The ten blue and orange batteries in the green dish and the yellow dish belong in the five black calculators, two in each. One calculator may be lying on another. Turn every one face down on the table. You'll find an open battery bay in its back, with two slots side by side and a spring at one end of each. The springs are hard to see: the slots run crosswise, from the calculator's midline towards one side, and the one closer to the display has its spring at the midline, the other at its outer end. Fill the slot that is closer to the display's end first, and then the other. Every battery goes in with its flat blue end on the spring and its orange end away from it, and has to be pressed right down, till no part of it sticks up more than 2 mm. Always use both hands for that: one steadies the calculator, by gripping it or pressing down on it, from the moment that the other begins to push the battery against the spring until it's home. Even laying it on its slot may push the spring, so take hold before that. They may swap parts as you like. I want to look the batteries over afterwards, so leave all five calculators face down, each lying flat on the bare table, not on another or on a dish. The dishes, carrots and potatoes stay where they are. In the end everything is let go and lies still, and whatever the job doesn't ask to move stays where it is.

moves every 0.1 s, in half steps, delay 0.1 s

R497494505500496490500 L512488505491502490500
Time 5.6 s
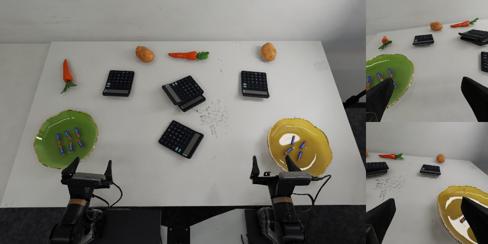C566 R567681291503523597599487500100 L422679289503533594599511493100

R496490509499492478500 L523476511483504482500
R487478524498480451491 L550450535467506461490
R480462536498470428491 L575430553455510443490
R466452554501454407487 L595426583446510433487
R455450567504446394491 L606430603443508428491
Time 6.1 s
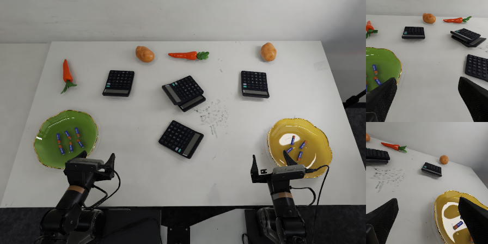C566 R566681294499527596592463511090 L428672295515550586599489489089

R441462579509438388488 L609452621445508429487
R433470587511434386492 L607468630448506433491
R409490583515426395487 L600490636453504437488
R393506574517420405491 L599504638456502441492
R374530550516414424487 L595526639459500444488
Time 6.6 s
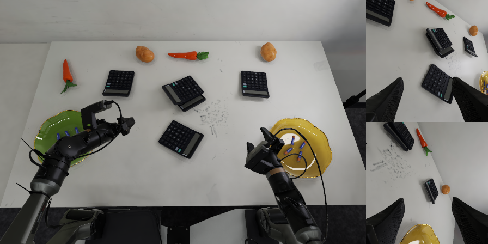C566 R555678308479534592530413539070 L447667322544565562583444501069

R363542530512410439491 L594534637462498446491
R355556499507406455487 L593552631464498447487
R354566477503404464492 L590564628466496449491
R370566460498412476490 L582570613469496452489
R386564450494420483493 L575572603474496455493
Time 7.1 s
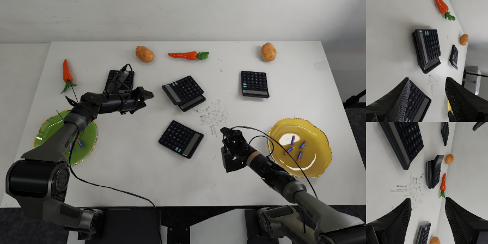C566 R530689312443546568471411536050 L462681351563562547558422524049

R418546454496440491494 L560554574481498466494
R441534461495454495500 L546538552487498474500
R466518478498474499500 L531512525494502485500
R481506490500486500500 L521496511500502490500
R489500497500494502500 L516488500500504492500
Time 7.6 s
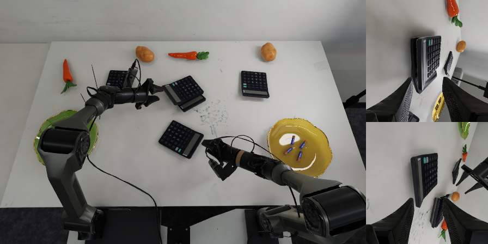C566 R517698305427553544455415527043 L470694364571556542543417536042

R491500498 L514486499500502494500
R492500500 L514488499500504494500
R494500500 L514488499500502494500
R494498501 L512490499
L508494498
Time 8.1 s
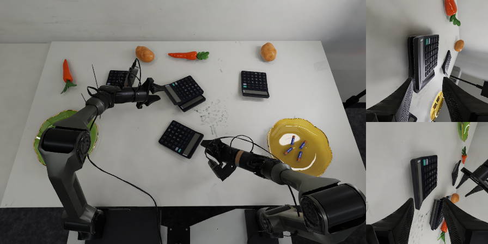C566 R516698305426552543455415526043 L471693364573554542542416536042

L504498499
hold
hold
hold
R496506501500500498500 L500506502501502504500
R492512502497500497500 L503514503
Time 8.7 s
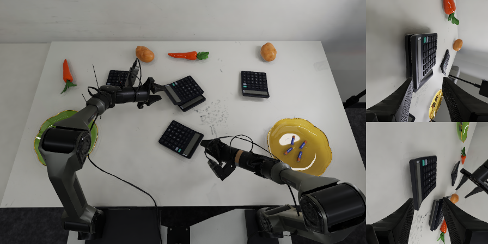C566 R516698305426552542455414525043 L472692364574553542541416536042

R485526508496500493500 L508530508496504509488
R484538517493502489500 L511544512493506514488
R481546521495502487500 L516550515493504514489
R479546524495502487500 L517552516493502514495
R479540522496504491500 L519546520497498511500
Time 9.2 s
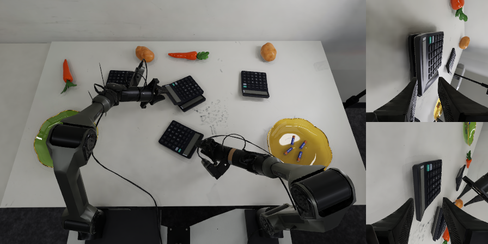C566 R510704306427556538450417526043 L476699366573558537547419536027

R479536522496504493500 L520540522498498507500
R479532522497504495500 L520534522499496504500
R479530522499504496500 L519530520499496504500
R486524518 L515524517499494504500
R491518515 L510516516499494502500
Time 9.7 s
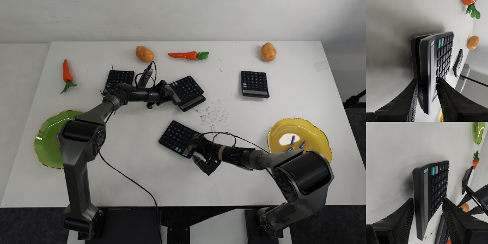C566 R505710310428559537448419527043 L481705368572560535549421536027

R500508506500504500479 L501510512500494502490
R506502500500504500479 L496506509500494502490
R508500500500504500468 L492504508500494502478
R510500498498504500478 L492504508500496502483
R508500498498502500486 L493504506500496502484
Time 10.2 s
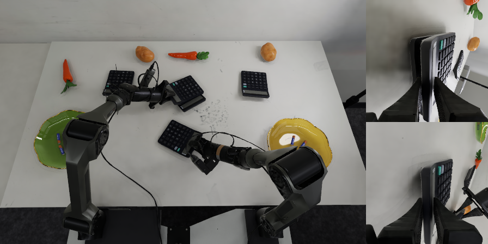C566 R505711311429559538447419527015 L483707369571560536549421536017

R507500496498502500486 L493504506501496504484
R507500496498502500486 L493504506501498504484
R508500498 L493504504
R508500498 L495504503
R506500499 L495504503
L495504503
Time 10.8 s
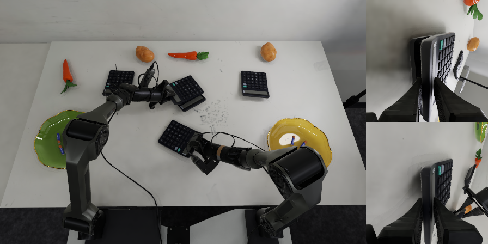C566 R505712310429559538448419528015 L482707369571560536548421537016

L496504501
L496504501
L498504500
L498504499
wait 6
R500492502
R502484500502500501490
R504464499503500503490
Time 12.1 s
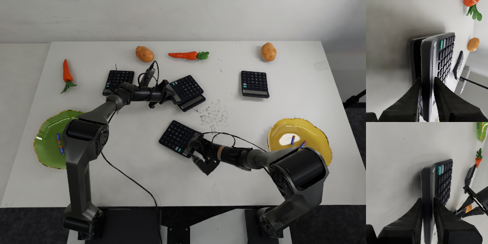C566 R506711310429560538448420529015 L482706370571560536549421537016

R503446497504500509490
R499424496500508518490
R494412493495514528490
R485408491480528544490
R479410491469540557490
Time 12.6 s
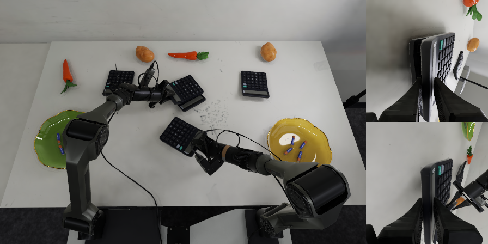C566 R507700309427555541456416533015 L482706370571560536549421536016

R470412487454550571490
R462408487445556584490
R456406488439556594490
R456408490436554597490
R458412490434552599490
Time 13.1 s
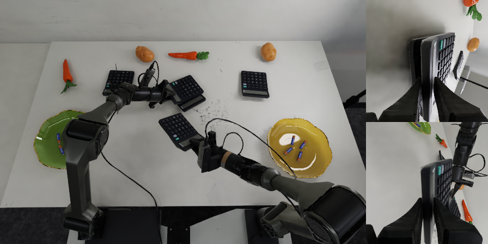C566 R500686304424536554519432571015 L482706370571560536549421536016

R460416489432550598490
R463424491430548598490
R465432492427546597490
R463438493427546597490
R461442493427546595490
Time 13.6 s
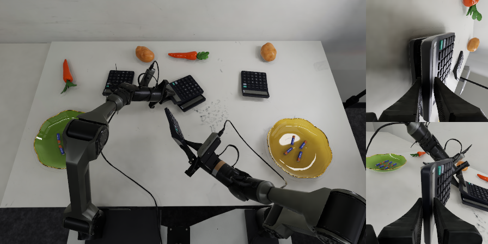C566 R493677299428525565565494576015 L482706370571560536549421536016

R462454495428548592490
R464468495425550589490
R465486492427552586490
R467498492426554583490
R469510493427560580490
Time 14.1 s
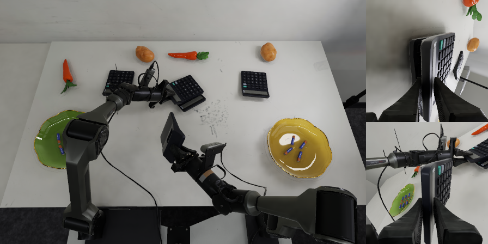C566 R485672296439524576566568532015 L482706370571560536549421536016

R469518491429562578490
R473530492440558565490
R478538493450552554490
R485540498468538537490
R489536499482528525490
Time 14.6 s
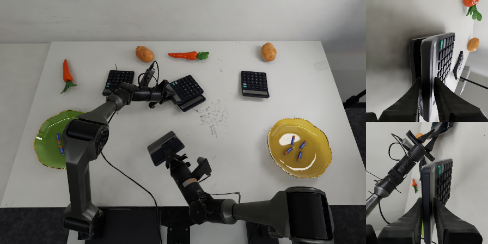C566 R481679295457538582529592473015 L482706370571560536549421536016

R492524502495516514490
R492514502502508508490
R493500504505504503490
R492492502507500502490
R492488502508500500490
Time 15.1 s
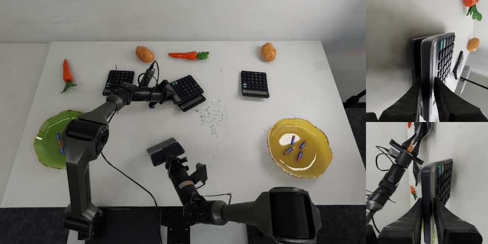C566 R481685295462542582518591462015 L482706370571560536549421536016

R492488502508500500490
R492488502508500500490
R492488502508500500490
R492490502508500500490
R494492501
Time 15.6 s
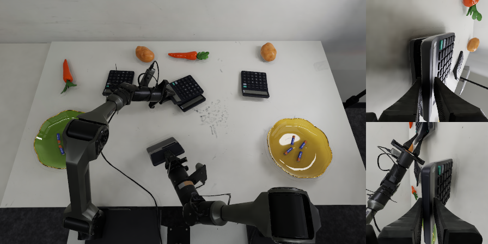C566 R480685295462540583518592464015 L482706370571560536549421536016

R496496501
hold
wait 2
R502504500 L500492500
R502510500 L498484500501500498490
R502520501504502501490 L495462497501500496490
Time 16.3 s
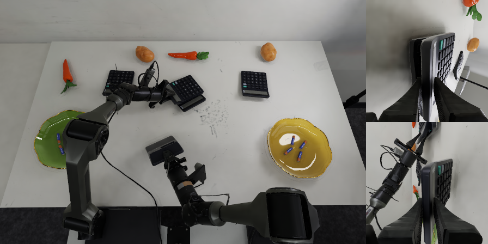C566 R480684295462538584518592466015 L482706370571560536549421536016

R504530501507504502490 L493444496502500493490
R507530502504504501490 L482414492510500500490
R509524502 L473388492519502503490
R509508502493502498514 L455368486533504523490
R509496502488502495514 L439352486545506538490
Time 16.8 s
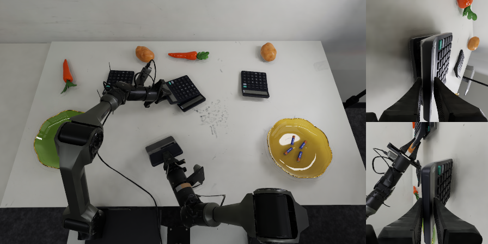C566 R479688295462536586517593469016 L477700367567563538555423531016

R512498497486500493531 L414350486558506560490
R512506491482502492521 L395356485566508574490
R516522483482502494524 L390364488574510582490
R517534477482502494514 L391366492577512586490
R518546473480500495516 L411364491581518583490
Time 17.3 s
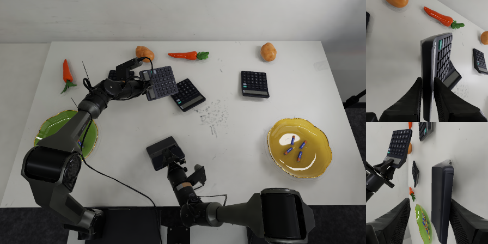C566 R480688294464541584521591464058 L458677362538571559589455497016

R519558470477500491509 L428360491582526580490
R520570472475500490509 L460366487582536579490
R520578472475500490500 L484372485582546579490
R520580472475500490500 L501392479580554589490
R521576470475502490500 L508406475581556599490
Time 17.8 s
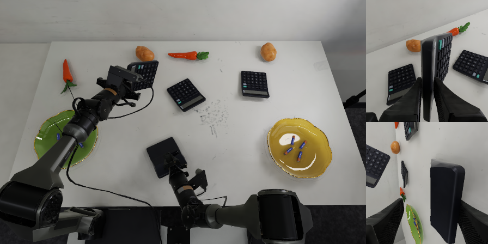C566 R482697290466552579525585454074 L448659356520551584586533460016

R524558465479502491500 L509430477570548592490
R527544460484502494500 L512448483560542584490
R528532464488502495500 L532478478553546580490
R528526470491502496500 L547502472549552579490
R522520482493504496500 L567530463539560566490
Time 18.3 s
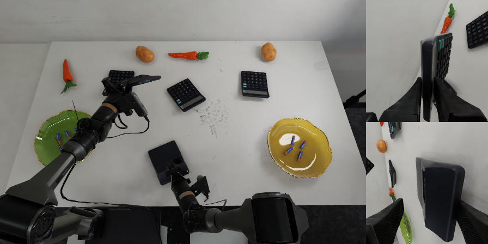C566 R484703285467557575528582450074 L451662349524537590533584457016

R520516491493504498500 L582548459531564558490
R517514496493504498500 L579560462518556539490
R516512498495504497500 L570564466511546526490
R516512496495504497500 L549548482507530511490
R516512496495504497500 L535532493506518500490
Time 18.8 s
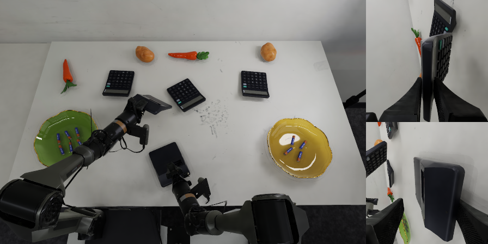C566 R485703284467558574528581449074 L463682338545542579479591464016

R514510497 L522508505507508494490
R508508498 L515492511508502490490
R503506497 L510476514507498488490
R500502498 L506470515505496488490
L504470516505494488490
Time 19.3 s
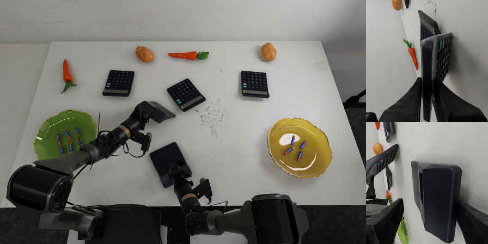C566 R487705284470559574528580448074 L466690335551543575473590466016

L504470516505494488490
L504470516505494488490
L504470516503494489490
L503472514503494489490
L503474514504496491490
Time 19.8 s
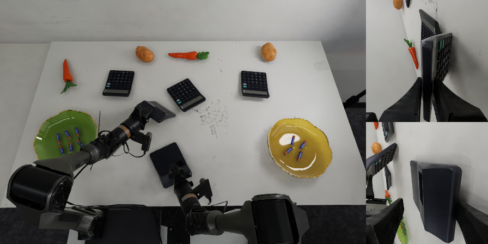C566 R486705283469560574528580447074 L466689336550542575475591466016

L503476512505498495490
L502482508
L501488504
L500496500
hold
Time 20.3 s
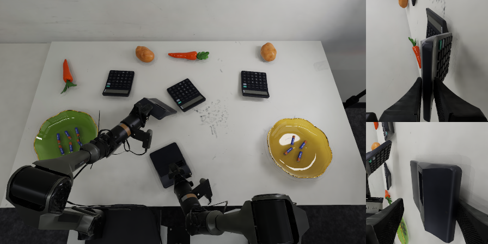C566 R486705283469560574528580447074 L467686337550540577478592467016

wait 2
R498502499496494499500 L500506502500494500490
R498502499491490496500 L499510502498490500490
R495506497483480488500 L499522504498482500490
R493508498477472483500 L497536505496474501490
R500508484477470483500 L495538503495476503504
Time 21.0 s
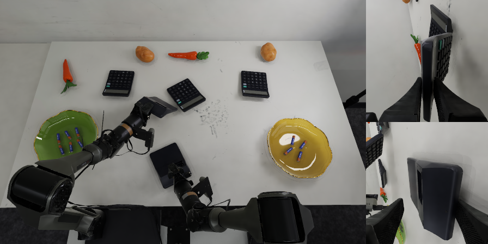C566 R486706282466567566536574443074 L468686339545537581482593467016

R509508469480474484500 L491534498493482504500
R515506463487482489500 L490522492489490507520
R518506467494488493500 L492514485488496509520
R513504478497494497500 L490524478484500510530
R507504486 L489534474482502511519
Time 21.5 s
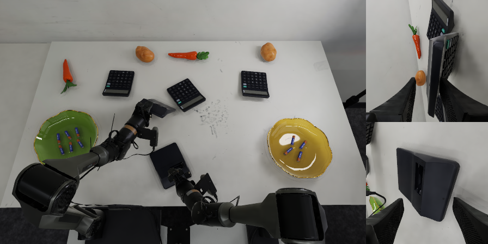C566 R487706278463575555547566441074 L467687339537539584485592463038

R502504493 L488550470477502514522
R501504496 L485566467471502516514
R501504496 L484582463464502519514
R501504496 L484592463460502520508
R501504496 L484596463456502521506
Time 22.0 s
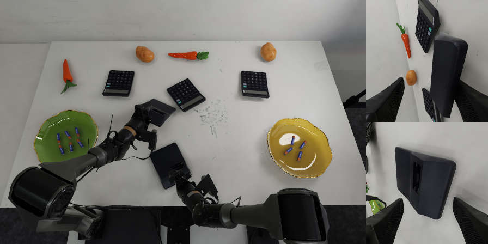C566 R488706277463575555547566441074 L465693336535551579481586453070

R501504498 L487596466456502523500
L483584459458502523500
L479572448460504520500
L476554446465502517500
L477540450471502516500
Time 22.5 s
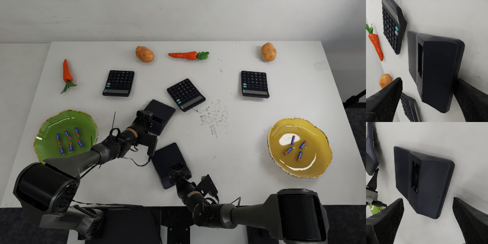C566 R488706276463575554548566441074 L463705329528572563472570434074

L481528464481502513500
L485524475486502510500
L488524478487502507500
L489524480489502507500
L489524480489502507500
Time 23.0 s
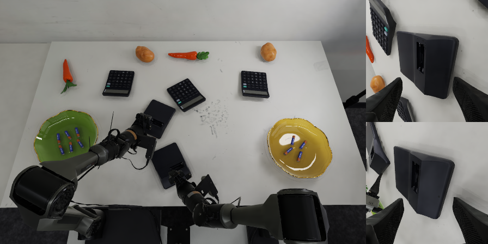C566 R488706276463575554548566441074 L462705327527574561471567432074

L487524481490502509500
L487522483491500506500
L490518486493500506500
L493514489495500503500
L496512493
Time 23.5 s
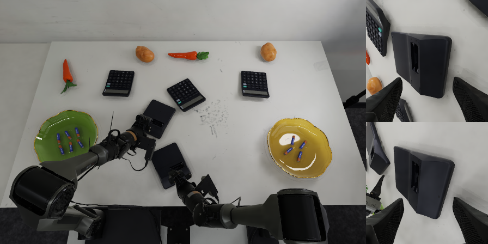C566 R488706276463575554548566441074 L461707325526577558468564430074

L497508497
L500506498
hold
hold
hold
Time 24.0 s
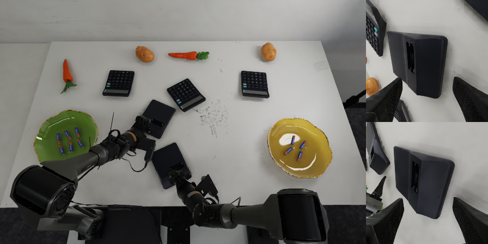C566 R488706276463575554548566441074 L460708325525578557468563429074

hold
hold
R501488498 L498488499
R503478495 L497478495
R509456502511490495500 L493454487
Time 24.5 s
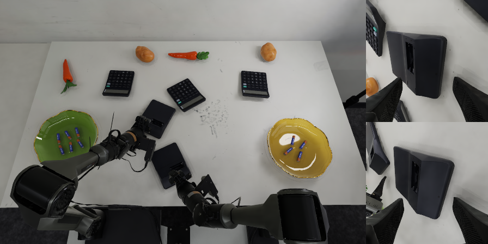C566 R488706276464576554548565441074 L460708324525578557468562429074

R511438512520480491500 L490434484
R519430543541460475500 L451428533517486494493
R526432570559446463500 L416432585531476490493
R531440597574436449493 L403442613538472488490
R533448613584428440493 L411448613539476490494
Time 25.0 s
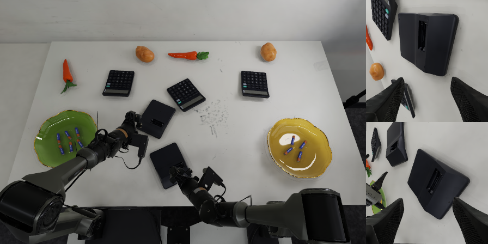C566 R491697281459569559568566469073 L450699329519574564476567430066

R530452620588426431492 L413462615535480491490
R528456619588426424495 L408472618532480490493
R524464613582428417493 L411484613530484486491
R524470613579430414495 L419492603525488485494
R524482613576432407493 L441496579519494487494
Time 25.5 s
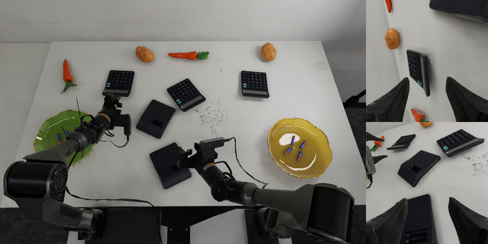C566 R498691304456553573590522538061 L431698351512560579490580441052

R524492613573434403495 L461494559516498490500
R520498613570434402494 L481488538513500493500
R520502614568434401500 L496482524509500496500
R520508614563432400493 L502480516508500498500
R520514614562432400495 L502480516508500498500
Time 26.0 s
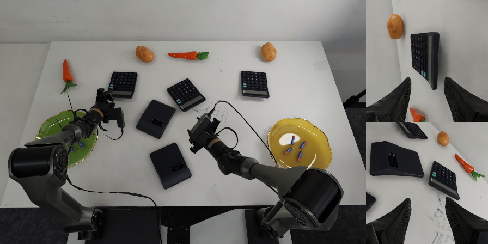C566 R505693326455549575551445566050 L424700358513556582496583444047

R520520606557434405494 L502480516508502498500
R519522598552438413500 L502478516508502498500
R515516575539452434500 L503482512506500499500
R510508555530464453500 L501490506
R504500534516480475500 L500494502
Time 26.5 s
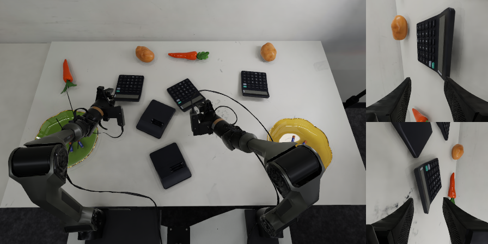C566 R511700345453552571481415550044 L424698360514554583497584446047

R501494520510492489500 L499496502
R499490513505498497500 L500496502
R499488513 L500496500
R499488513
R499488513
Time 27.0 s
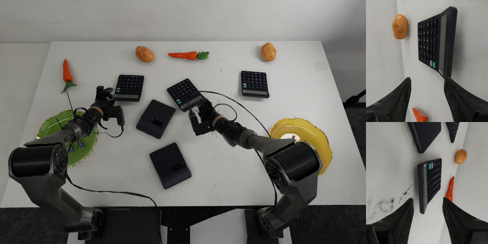C566 R512701347453554570470416544044 L424698360513554583497584446047

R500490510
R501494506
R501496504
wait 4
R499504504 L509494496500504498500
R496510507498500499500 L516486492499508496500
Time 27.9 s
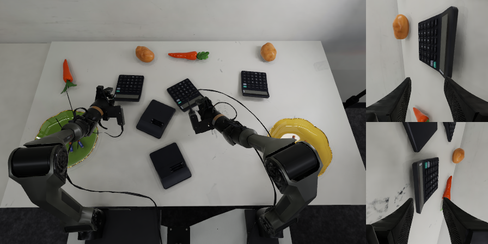C566 R511699348453552571471415543044 L424697360513553584497584447047

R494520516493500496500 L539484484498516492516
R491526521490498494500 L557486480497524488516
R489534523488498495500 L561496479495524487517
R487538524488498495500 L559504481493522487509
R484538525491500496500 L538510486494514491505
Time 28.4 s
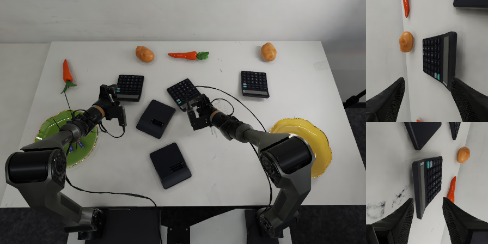C566 R510703353454556569469417547044 L432693358526552581495585447069

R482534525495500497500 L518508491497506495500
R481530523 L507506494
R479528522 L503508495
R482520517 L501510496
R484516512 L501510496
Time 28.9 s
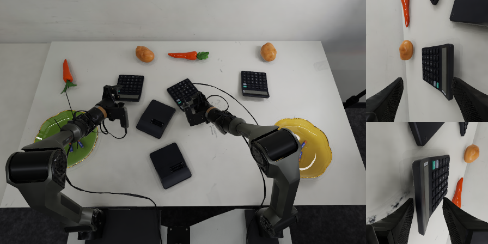C566 R508710359455558568468419549044 L435693357531552580495585447071

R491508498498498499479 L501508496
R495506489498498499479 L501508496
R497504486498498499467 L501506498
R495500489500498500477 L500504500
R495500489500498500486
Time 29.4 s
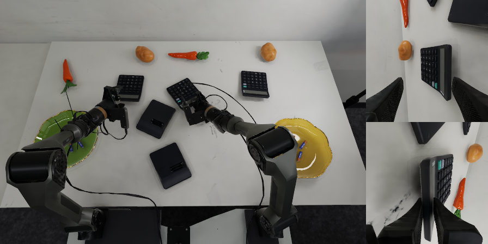C566 R507712360456559568468419549015 L435694356531552579495584446071

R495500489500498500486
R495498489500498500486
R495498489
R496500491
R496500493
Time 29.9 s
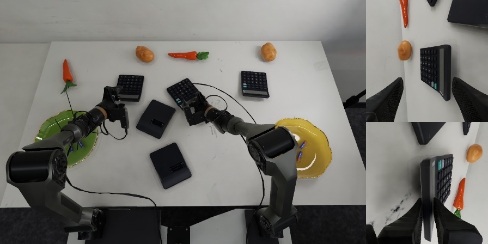C566 R507712359456559568468419549015 L435694356531553579496584446071

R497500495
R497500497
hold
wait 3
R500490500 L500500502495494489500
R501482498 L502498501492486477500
